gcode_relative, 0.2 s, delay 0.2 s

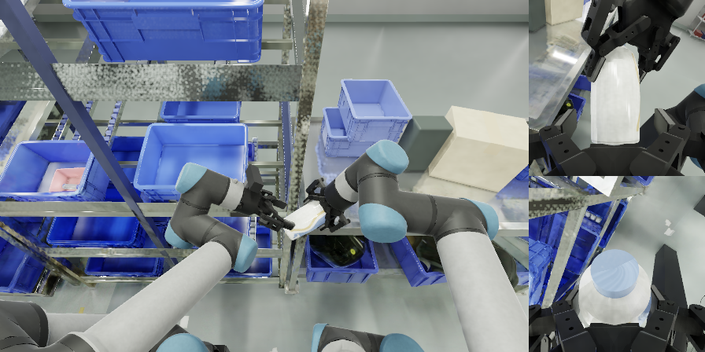R 335 -77 318, 12 37 -92, -84 -46 -30, 68. L 325 0 330, -3 -85 -52, -94 -16 31, 85. Camera -74 65 946, 66 0 -75, 0 -100 0

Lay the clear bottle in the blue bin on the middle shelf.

T1 G91 G1 X0.0 Y0.0 Z0.0 A0.0 B0.0 C0.0 S28.5
T2 G91 G1 X-0.6 Y-6.1 Z-4.1 A0.0 B0.0 C0.0 S85.0
